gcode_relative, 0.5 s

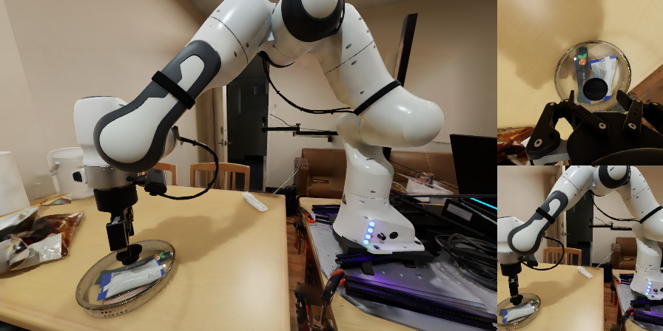R 626 211 92, 0 -1 -100, -62 78 -1, 87. Camera 274 512 388, 15 -96 -23, -99 -16 1

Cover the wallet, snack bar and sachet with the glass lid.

G91 G1 X0.3 Y0.3 Z39.9 A0.0 B0.0 C0.0 S87.7
